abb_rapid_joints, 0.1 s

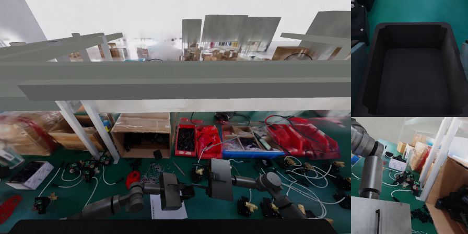R joints 105 -85 69 88 100 -62 79, 321 -88 270, 12 99 9, 94 -14 32, 74. L joints -97 -93 160 -83 -21 33 18, 323 -61 77, 15 -82 -56, -98 -19 2, 51. Torso joints 59. Base. Camera 71 -2 787, 78 0 -62, 0 -100 0
T_ROB_R: MoveAbsJ [104.5,-85.3,68.8,87.6,100.5,-61.6,79.0], vmax, fine, tool0;
T_ROB_R: g_MoveTo 74.0;
T_ROB_L: MoveAbsJ [-96.9,-92.6,159.5,-83.2,-21.4,33.3,17.9], vmax, fine, tool0;
T_ROB_L: g_MoveTo 51.0;
Set_torso [59.0];
Set_base [0.0,0.0,0.0];

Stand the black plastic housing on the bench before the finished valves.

T_ROB_R: g_MoveTo 74.1;
T_ROB_L: MoveAbsJ [-97.5,-94.3,160.3,-81.9,-26.7,32.8,24.7], vmax, fine, tool0;
T_ROB_L: g_MoveTo 37.6;
